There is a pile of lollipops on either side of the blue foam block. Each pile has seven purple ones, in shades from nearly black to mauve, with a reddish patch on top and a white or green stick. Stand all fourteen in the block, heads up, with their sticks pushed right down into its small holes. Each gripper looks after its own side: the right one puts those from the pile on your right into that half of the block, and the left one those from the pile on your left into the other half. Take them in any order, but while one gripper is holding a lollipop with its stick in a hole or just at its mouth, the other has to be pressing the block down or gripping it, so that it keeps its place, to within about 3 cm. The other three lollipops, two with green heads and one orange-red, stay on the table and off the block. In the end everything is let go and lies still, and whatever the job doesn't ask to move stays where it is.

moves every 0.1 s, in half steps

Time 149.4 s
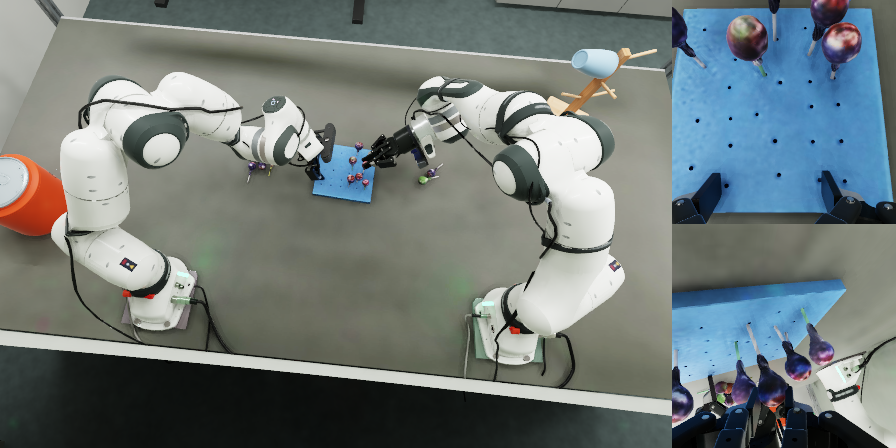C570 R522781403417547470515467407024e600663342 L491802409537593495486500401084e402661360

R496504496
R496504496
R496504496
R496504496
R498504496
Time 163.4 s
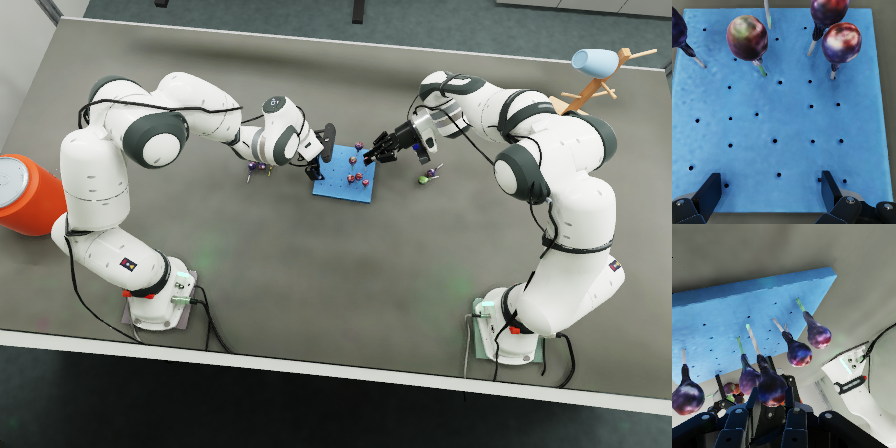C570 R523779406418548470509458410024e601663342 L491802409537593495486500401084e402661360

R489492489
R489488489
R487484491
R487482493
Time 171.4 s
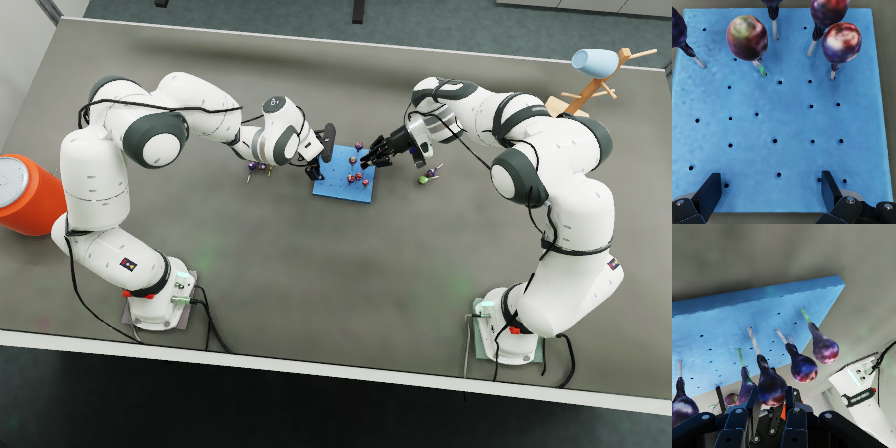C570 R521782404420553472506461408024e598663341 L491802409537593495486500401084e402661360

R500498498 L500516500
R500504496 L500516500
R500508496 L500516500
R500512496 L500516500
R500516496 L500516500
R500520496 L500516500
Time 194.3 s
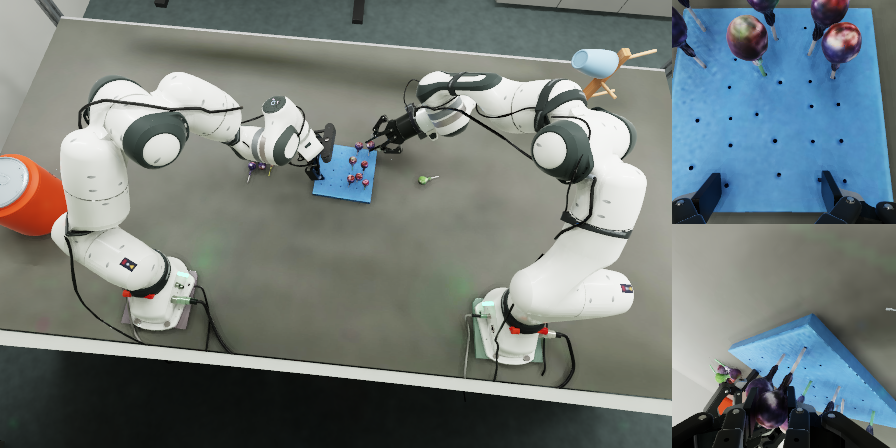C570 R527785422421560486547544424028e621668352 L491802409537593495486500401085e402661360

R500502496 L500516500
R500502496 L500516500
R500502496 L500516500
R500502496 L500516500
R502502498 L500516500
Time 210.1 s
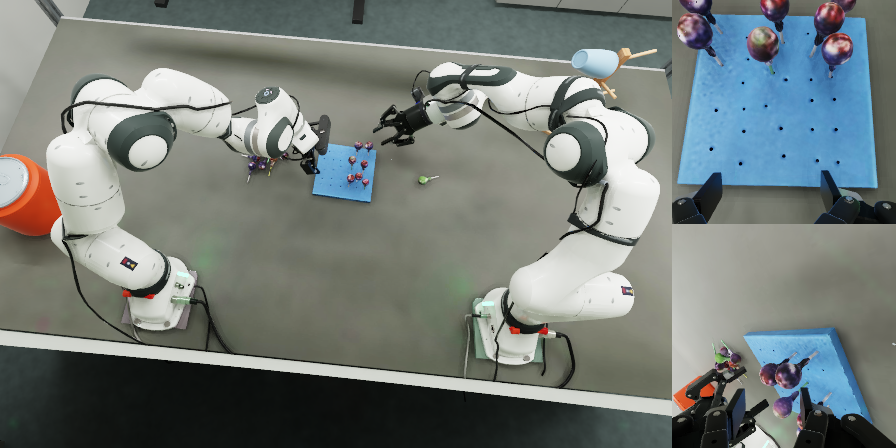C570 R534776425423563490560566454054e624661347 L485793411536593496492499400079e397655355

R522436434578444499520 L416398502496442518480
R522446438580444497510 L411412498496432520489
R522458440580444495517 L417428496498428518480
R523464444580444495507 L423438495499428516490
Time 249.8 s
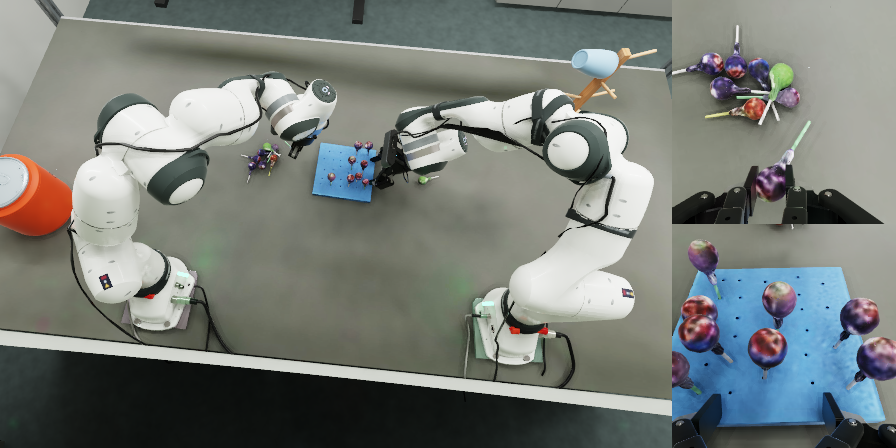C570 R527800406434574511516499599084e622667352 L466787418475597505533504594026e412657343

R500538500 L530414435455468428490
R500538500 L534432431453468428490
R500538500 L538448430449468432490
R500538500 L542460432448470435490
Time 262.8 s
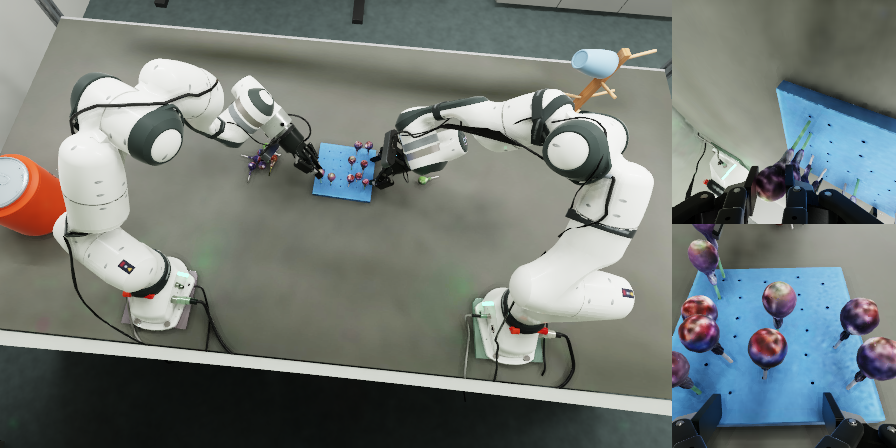C570 R527800406434574511516499599084e622667352 L489783393564556447522553582026e399659360

R500538500 L492500497
R500538500 L494500497
R500538500 L494502497
R500538500 L494504497
R500538500 L494506499
R500538500 L494506499
R500538500 L494506499
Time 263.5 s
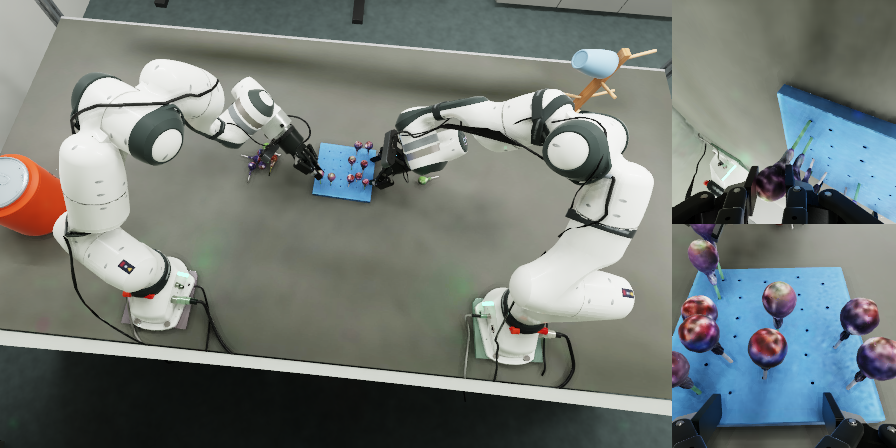C570 R527800406434574511516499599084e622667352 L488784393564556447522554582026e399659360

R500538500 L496506500
R500538500 L496506500
R500538500 L496508500
R500538500 L496510500
R500538500 L496510500
R500538500 L496510500
R500538500 L496510500
R500538500 L496510500
R500538500 L496510500
R500538500 L496510500
R500538500 L496510500
R500538500 L496510500
R500538500 L496510502504502500490
R500538500 L496510502506504497490
R500538500 L496510502508506495490
R500538500 L496510502510506495490
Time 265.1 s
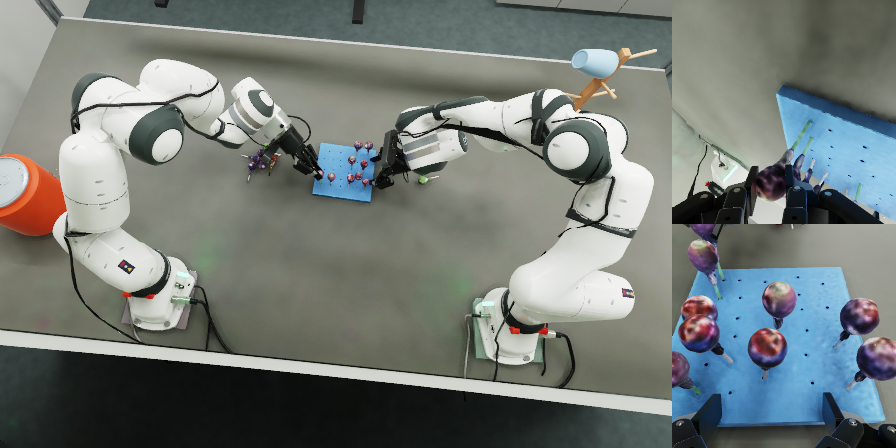C570 R527800406434574511516499599084e622667352 L488784393564556447523552582026e399660361

R500538500 L498510502510506495490
R500538500 L498510502510506495490
R500538498 L498506502506506497490
R500538498
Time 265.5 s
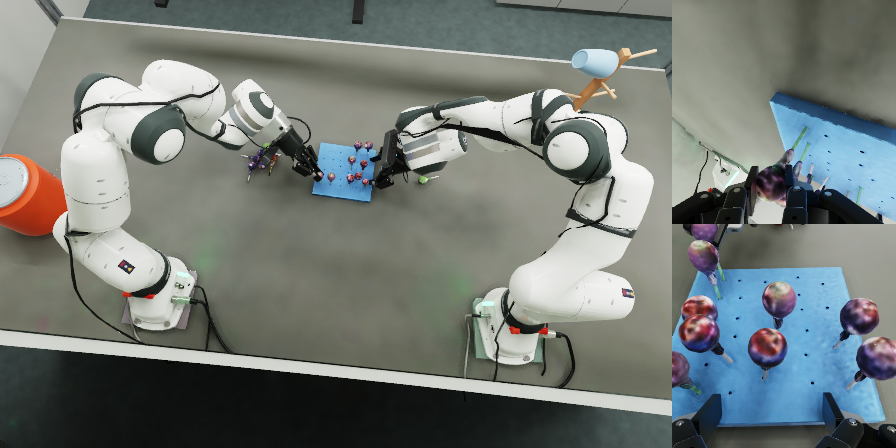C570 R527800406434574511516499599084e622667352 L488786393563556447526549583026e400660361

R500538498 L500492504
R500538498 L502490504
R500538498 L502490504
R500538498 L502490504
R500538498 L502490504
R500538498 L502490504
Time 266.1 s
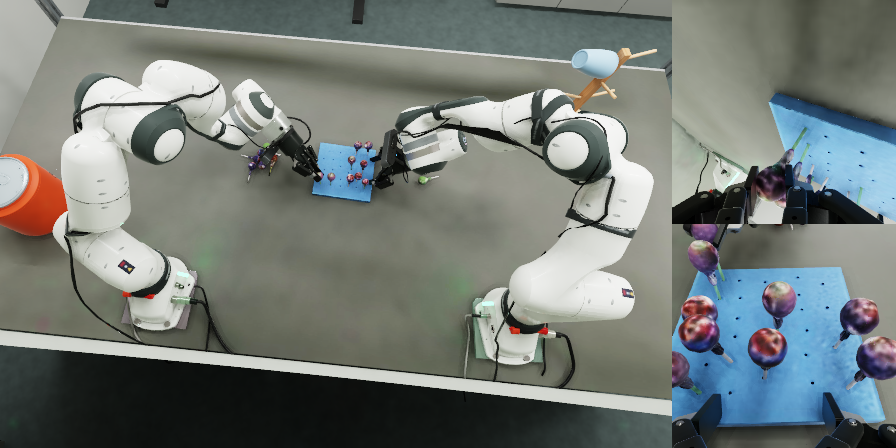C570 R527800406434574511516499599084e622667352 L488786393563556447527549583026e400660361

R500538498 L502490504
R502538498 L502490504
R502538498 L502492504
R502538498 L502492502
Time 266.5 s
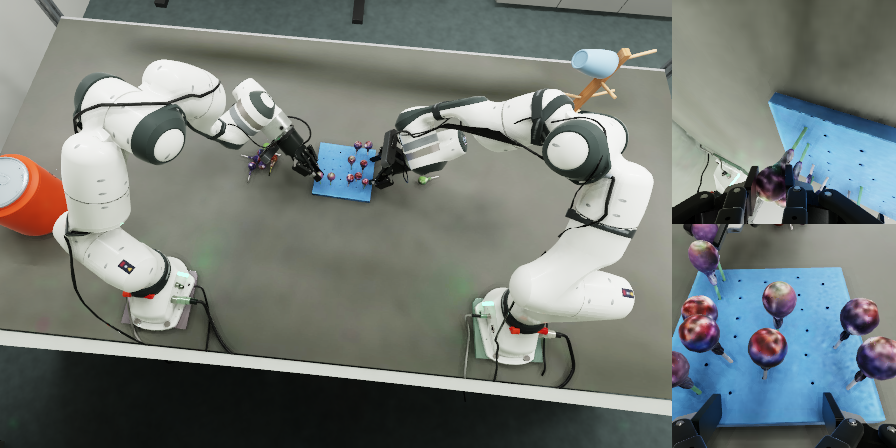C570 R527800406434574511516499599084e622667352 L488786393562557446527548583026e400660361

R502538498 L504498502496496500490
R502538498 L506502501492492505490
R502538498 L508508501491488507490
R502538498 L510510501489488507490
R502538498 L508514501490490505490
R502538498 L508518501492492505490
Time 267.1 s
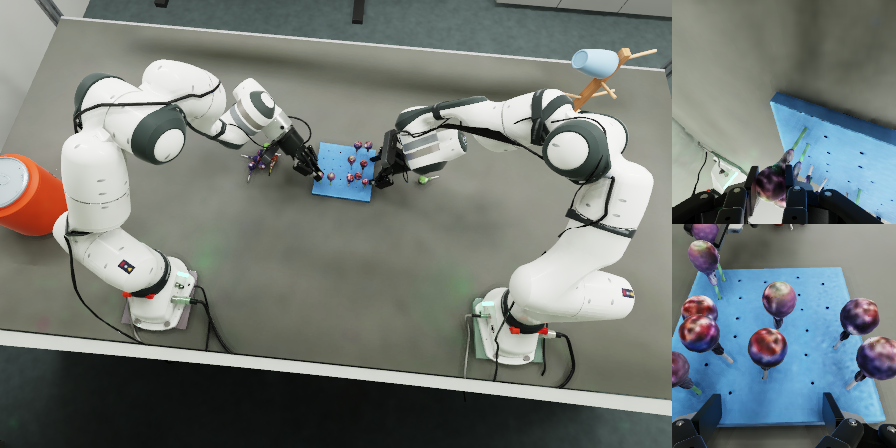C570 R527800406434574511516499599084e622667352 L488786393562557446525551583026e400661361

R502538498 L508518501494492503490
R502538498 L508516501494492503490
R502538498 L508514501494492503490
R502538498 L508512501494494503490
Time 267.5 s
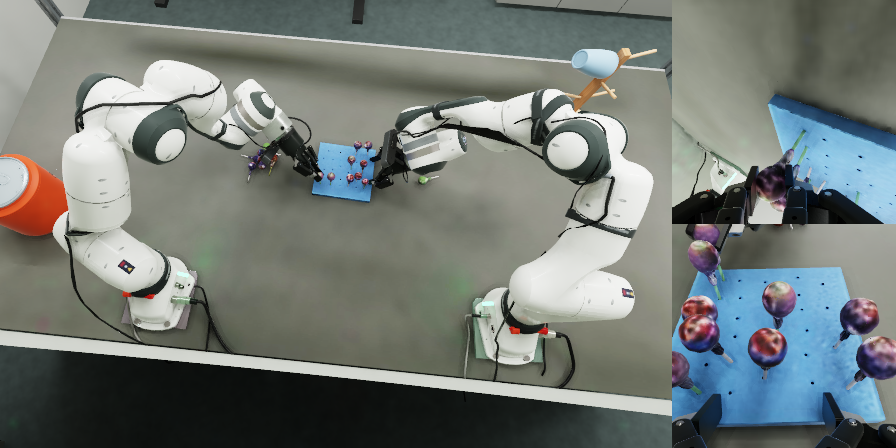C570 R527800406434574511516499599084e622667352 L488787393562557446525551583026e400661362

R502538498 L508510501494494503490
R502538498 L508510501494494503490
R502538498 L508510501494494503490
R502538498 L508510501494494503490
R502538498 L508506501494494503514
R502538498 L508504499496494502508
R502538498 L495492507496496500508
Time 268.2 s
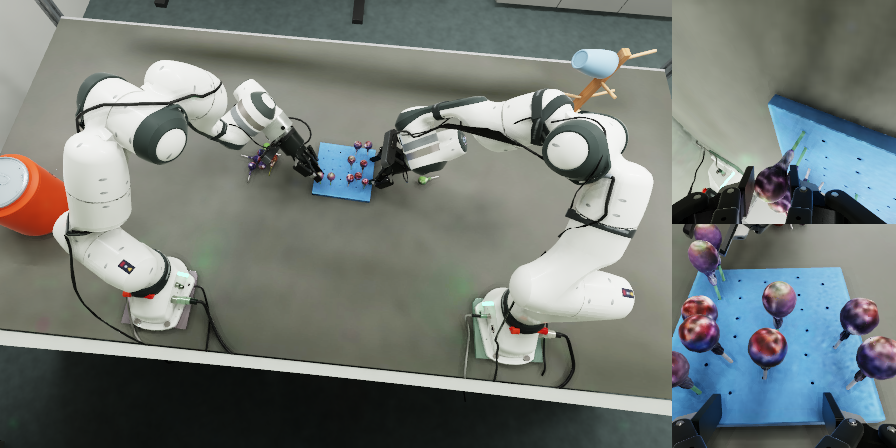C570 R527800406434574511516499599084e622667352 L488787393562557446523552582034e400661362

R502538498 L481478514
R502538498 L462458528498496502500
R502538498 L445440537497496506500
R502538498 L415434538493492531500
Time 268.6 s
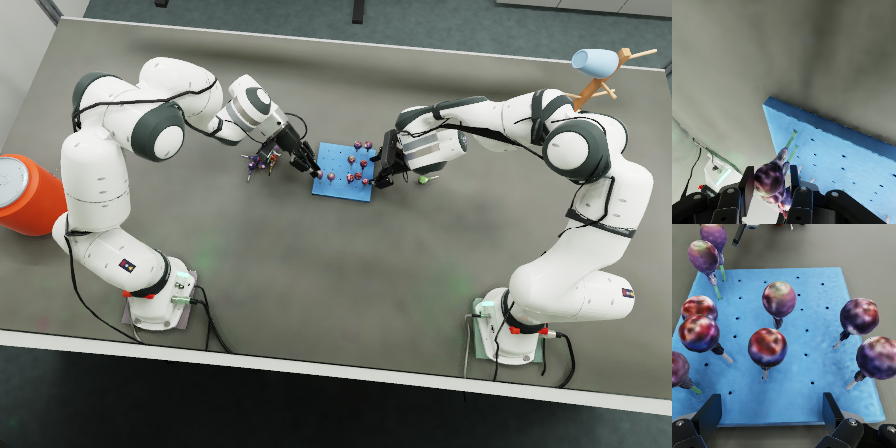C570 R527800406434574511516499599084e622667352 L484786398562558448519554582034e398660362

R502538498 L393434538491488553500
R502538498 L382442531491484571500
R502538498 L384450525491480579500
R502538498 L387464519494476583505
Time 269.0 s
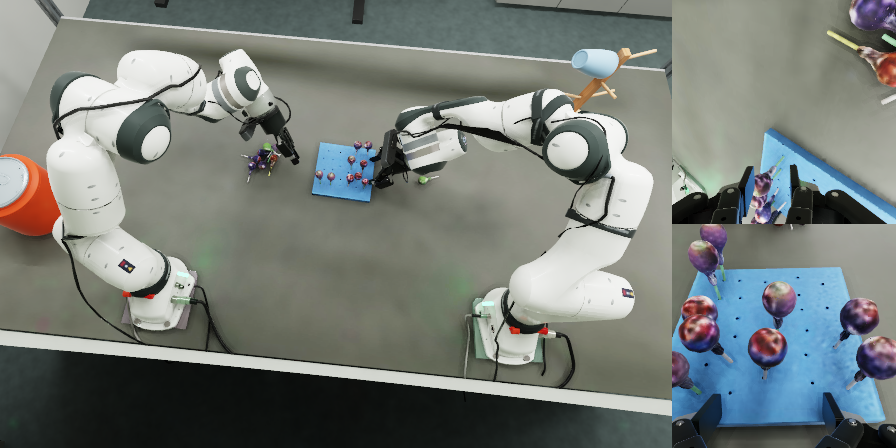C570 R527800406434574511516499599084e622667352 L466780406543575449492559580034e394655357

R502538498 L389478516494474585505
R502538498 L389494516498470585505
R502538498 L387504519502470584500
R502538498 L386514523506468584500
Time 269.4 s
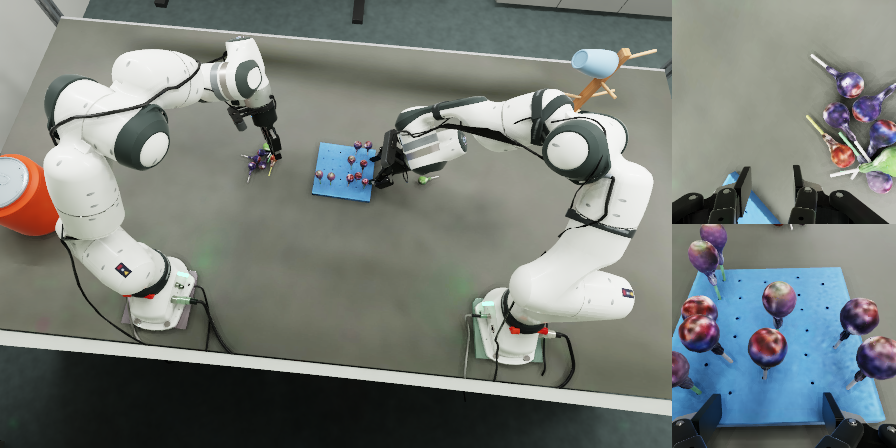C570 R527800406434574511516499599084e622667352 L450781410514588454456547576039e395653353

R502538498 L386520523508468584500
R502538498 L392530522511468577500
R502538498 L398540522513470573500
R502538498 L423548509509480553500
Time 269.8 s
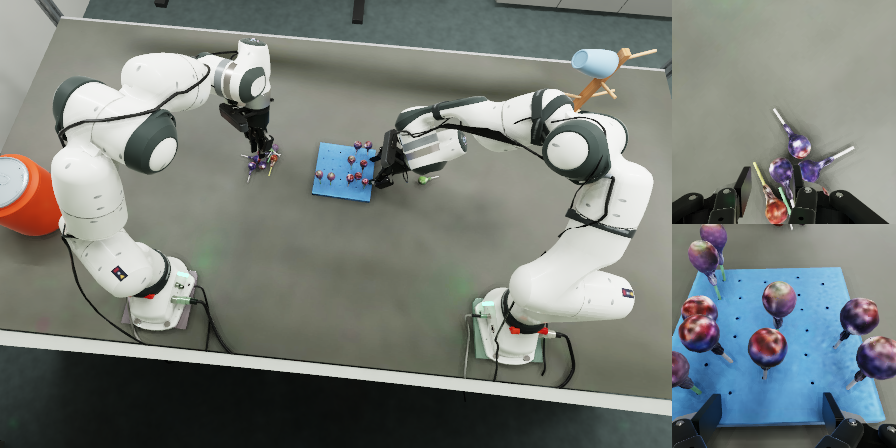C570 R527800406434574511516499599084e622667352 L434786413487591460430520569039e399654353

R502538498 L446550499505488536500
R502538498 L470534497502496520500e542522496
R502538498 L482516502501498510500e533514491
R502538498 L490502505503500506500
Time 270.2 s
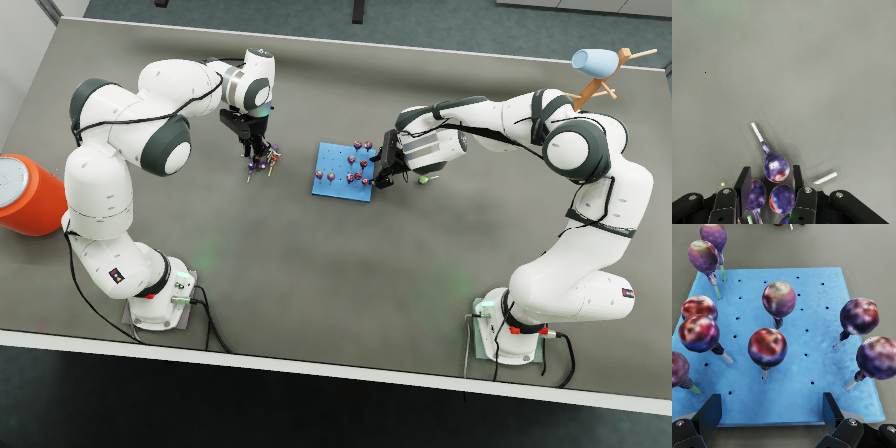C570 R527800406434574511516499599084e622667352 L429792413478589460426511567039e403657354

R502538498 L500494502
R502538498 L502492500
R502538498 L502494500
R502538498 L502494498
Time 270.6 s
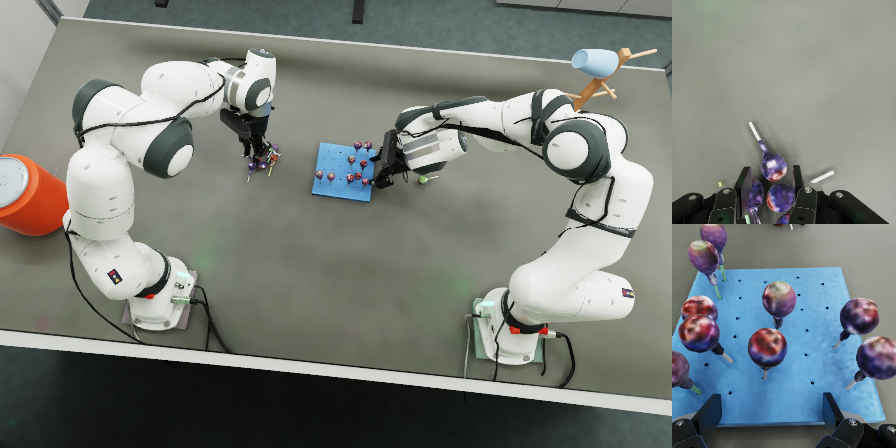C570 R527800406434574511516499599084e622667352 L429792413477589461427510567039e405657353

R502538498 L502494498
R502538498 L502494498
R502538498 L502494498
R502538498 L502494498
R502538498 L502496496
R502538498 L502496496
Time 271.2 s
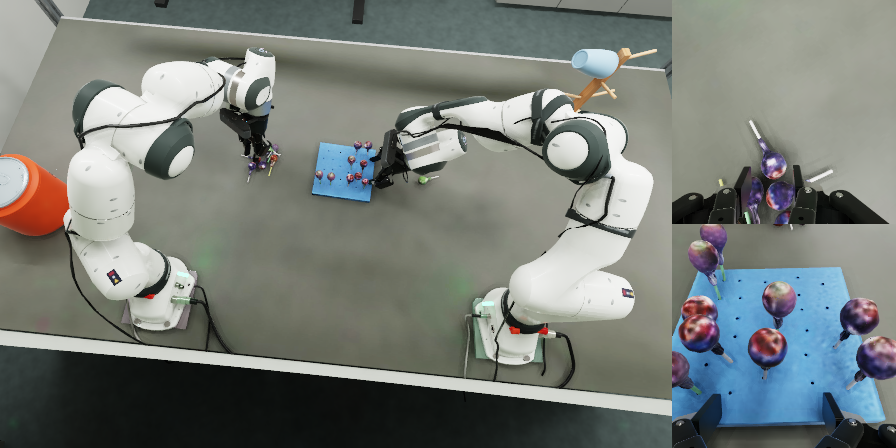C570 R527800406434574511516499599084e622667352 L429791414478589461426510566039e405657352

R502538498 L499498494
R502538498 L499500494
R502538498 L497500494
R502538498 L497500494
R502538498 L497500494
R502538498 L497500494
R502538498 L497500494
R502538498 L497500494
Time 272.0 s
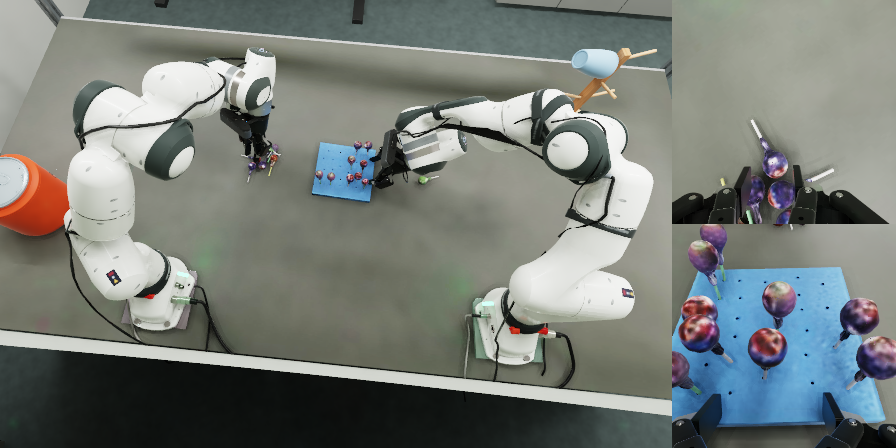C570 R527800406434574511516499599084e622667352 L429791414478590461426510566039e405657352

R502538498 L497500494
R502538498 L497500494
R502538498 L498500496
R502538498 L498500496
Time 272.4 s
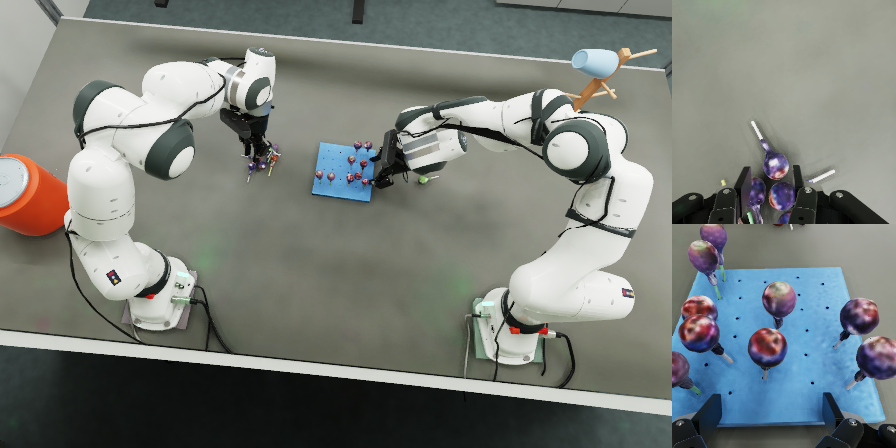C570 R527800406434574511516499599084e622667352 L429791413478589461426511567039e405657352

R502538498
R502538498
R502538498 L498512496491498509500
R502538498 L495526494484498518500
R502538498 L495538494484498518500
R502538498 L498546502489498515500e558560523
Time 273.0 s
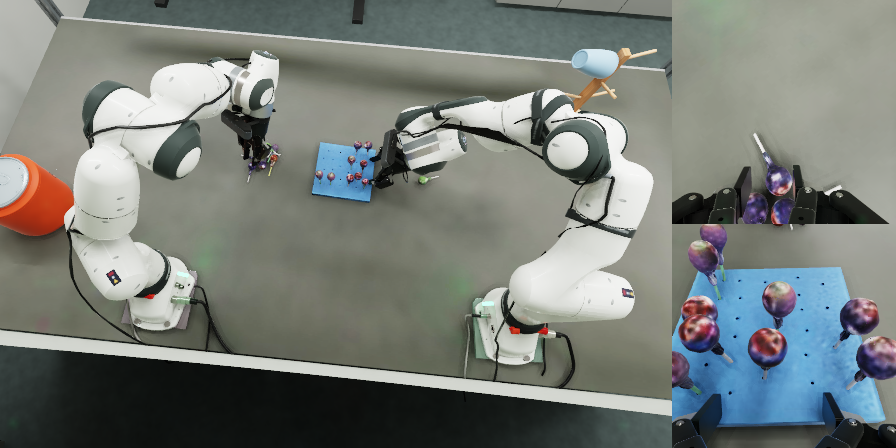C570 R527800406434574511516499599084e622667352 L428794410473585455426512566039e408660354

R502538498 L501540508493498511500e553550511
R502538498 L499532506497500506500
R502538498 L499522506
R502538498 L500514504
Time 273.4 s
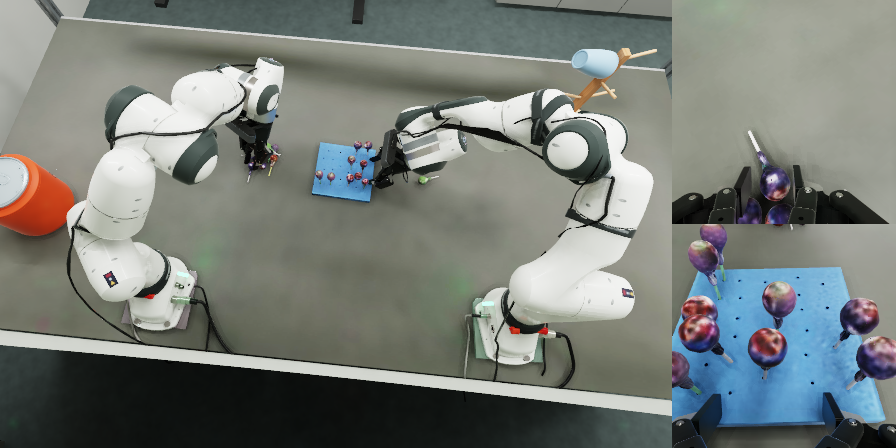C570 R527800406434574511516499599084e622667352 L427799410471583452425511565039e414666355

R502538498 L498512502e525516490
R502538498 L496514502e527516487
R502538498 L494514503
R502538498 L494516499
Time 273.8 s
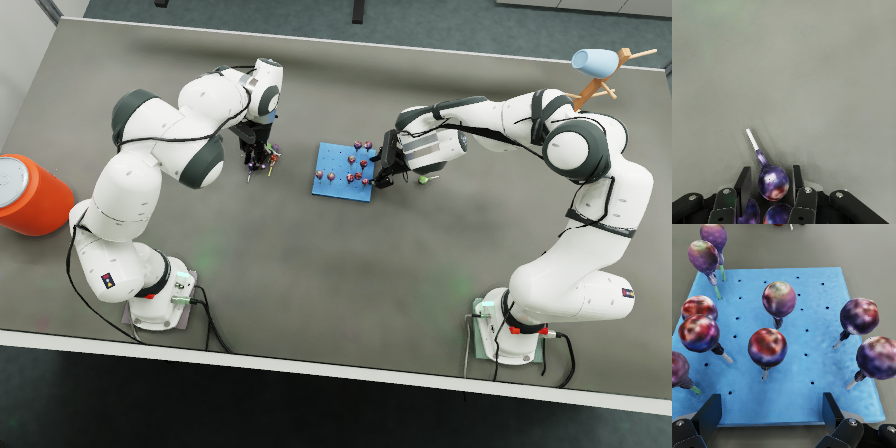C570 R527800406434574511516499599084e622667352 L427800410471583453425511565039e417667353

R502538498 L496518496
R502538498 L494514499e517512492
R502538498 L494510501e515510493
R502538498 L494508503
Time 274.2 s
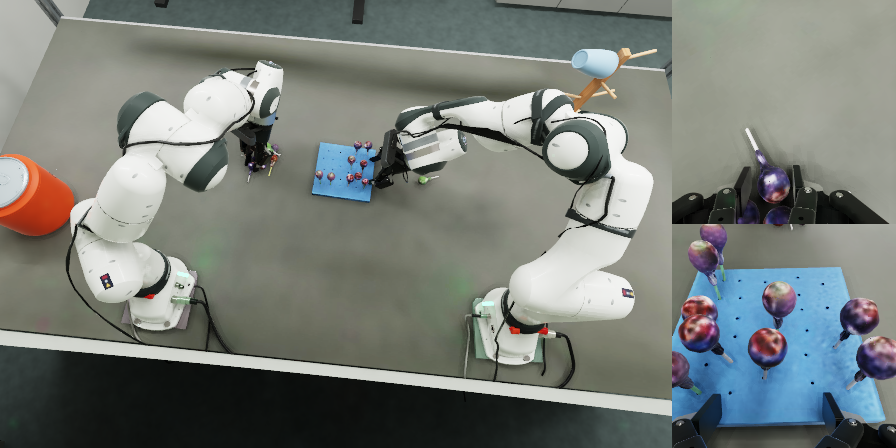C570 R527800406434574511516499599084e622667352 L427802410471583452425511565039e419669353

R502538498 L494506501
R502538498 L496504498
R502538498 L496504498
R502538498 L494504501
R502538498 L494504501
R502538498 L494504501
R502538498 L496504498
R502538498 L496504498
R502538498 L496504498
R502538498 L496504498
R502538498 L496504498
R502538498 L496504498
R502538498
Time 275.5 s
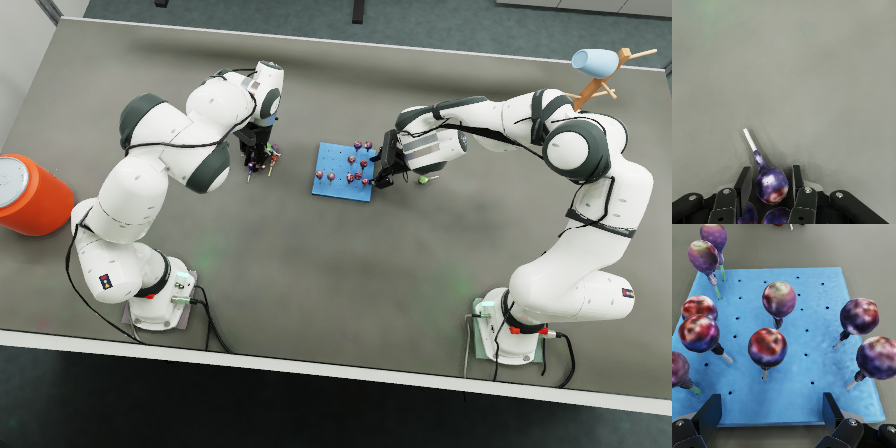C570 R527800406434574511516499599084e622667352 L427802410471583453425511565039e419669352

R502538498
R502538498
R502538498 L498502498500498502461
R502538498 L498502498500498502461
R502538498 L498502498500498502463
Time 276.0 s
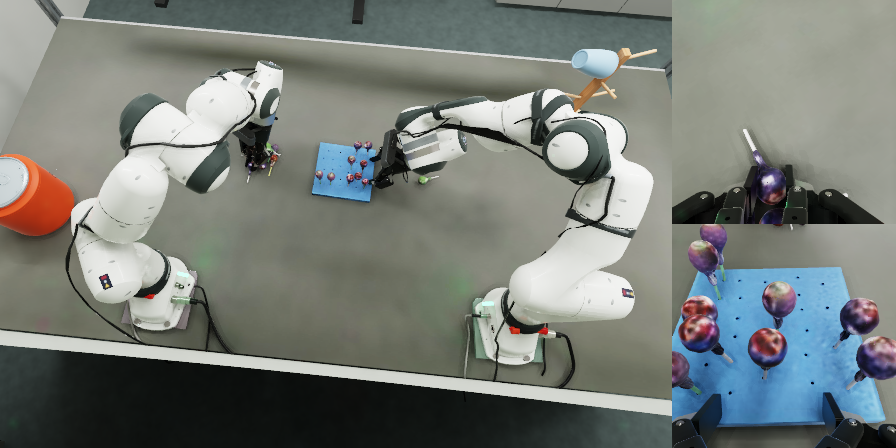C570 R527800406434574511516499599084e622667352 L426802410471583453425511565026e419669352

R502538498 L502502498500500500474
R502538498 L502502498500500500474
R502538498 L502502498500500500474
R502538498
R502538498
R502538498
R502538498
R502538498
R502538498
R502538498
R502538498
R502538498
R502538498
R502538498
R502538498
R502538498 L502484500
R502538498 L504464502
R502538498 L514436503497506492490
R502538498 L525410506493514485490e480464480
R502538498 L547398508485532465490e467458487
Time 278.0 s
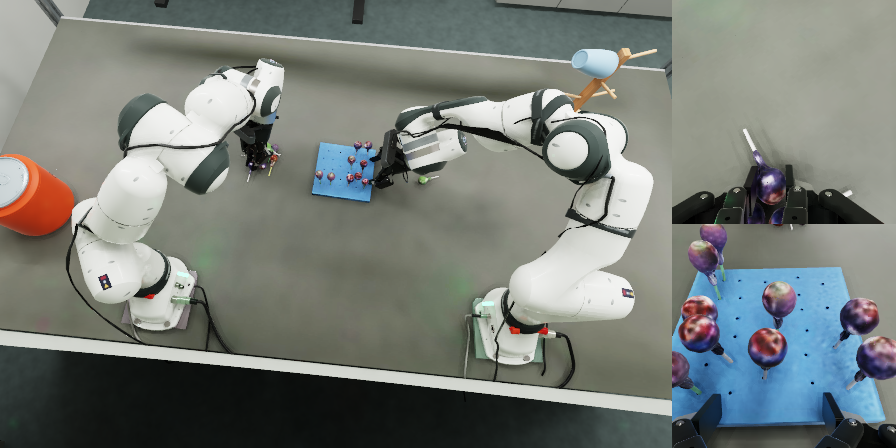C570 R527800406434574511516499599084e622667352 L428798409471583452428515568026e419668351

R502538498 L565396506479546450490
R502538498 L577410503476556438490
R502538498 L580424501474560432490
R502538498 L582434500475560428490
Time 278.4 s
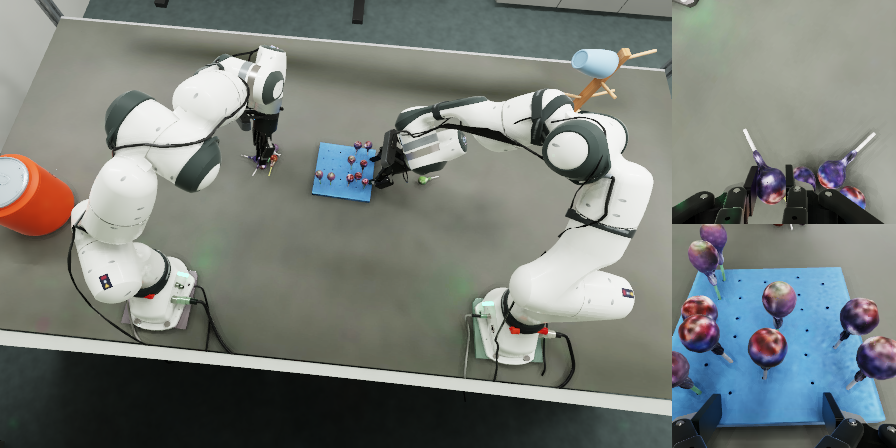C570 R527800406434574511516499599084e622667352 L439788408481584448458541581026e416664351

R502538498 L581438503477560428490
R502538498 L579438505479560426490
R502538498 L581436503483560425490
R502538498 L581438505487560425490
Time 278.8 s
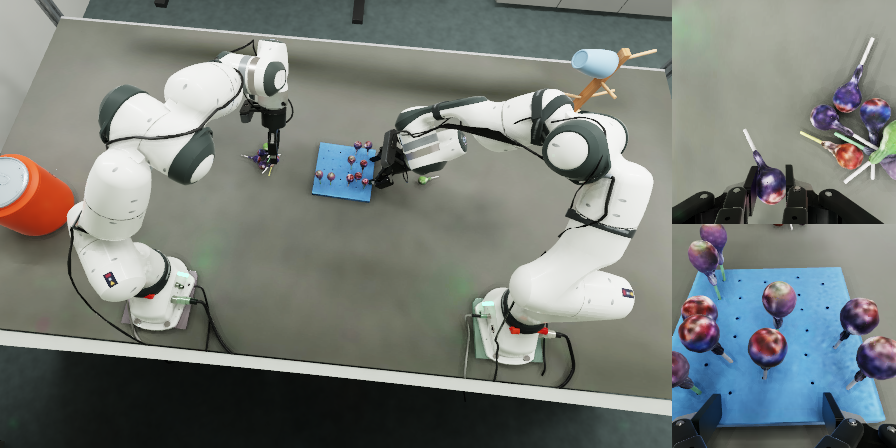C570 R527800406434574511516499599084e622667352 L451784407494582443503557582026e412664354

R502538498 L581438505489560425490
R502538498 L581442503491560425490
R502538498 L579446505493560422490
R502538498 L579454507497558422490
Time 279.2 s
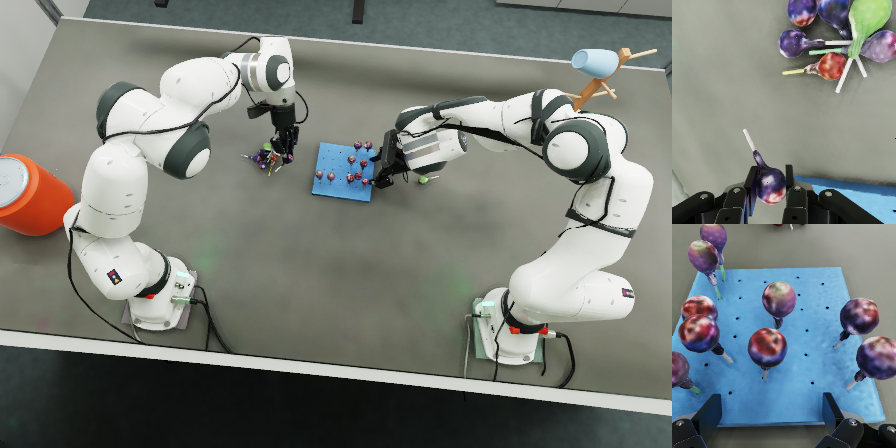C570 R527800406434574511516499599084e622667352 L463780405507579439549551571026e410664357

R502538498 L577460509499558422490
R502538498 L577468511503556421490
R502538498 L580474513505556419490
R502538498 L580480515508554419490
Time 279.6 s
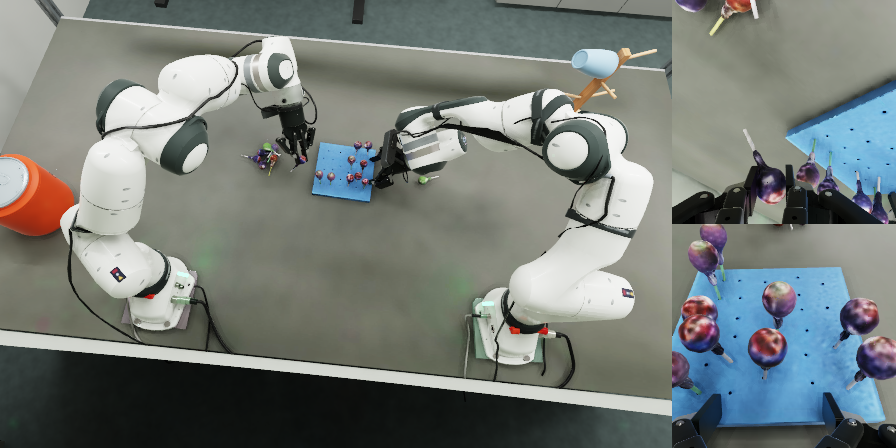C570 R527800406434574511516499599084e622667352 L474778402519573435583524551026e409666360

R502538498 L582484516510554419490
R502538498 L582486518514552418490
R502538498 L586488520516548416490
R502538498 L588494518518546416490
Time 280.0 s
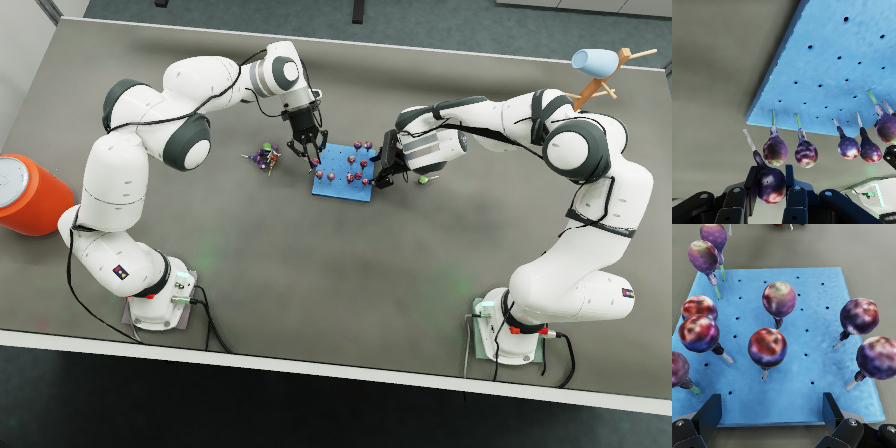C570 R527800406434574511516499599084e622667352 L485778400530566431595484526026e409669363

R502538498 L590498514520544418490
R502538498 L573510509517530440490
R502538498 L557518505512516461490
R502538498 L537516509508506479490
